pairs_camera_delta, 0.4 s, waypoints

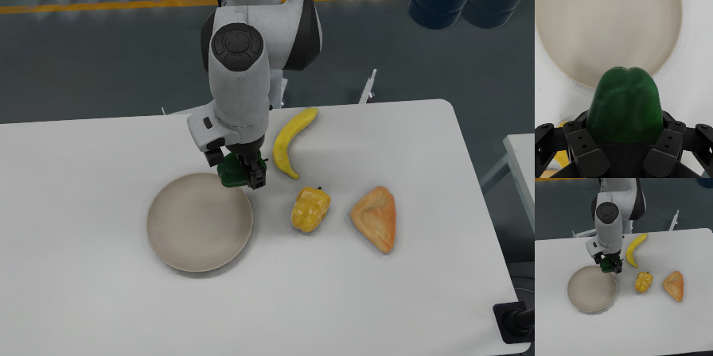R -43 -19 851, -1 48 88, -42 -80 43, 62. Camera 859, 1 -47 -88

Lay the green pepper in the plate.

position x=-81 y=+70 z=-8 rotation rx=+1.0 ry=-11.3 rz=-22.7 grip=-40
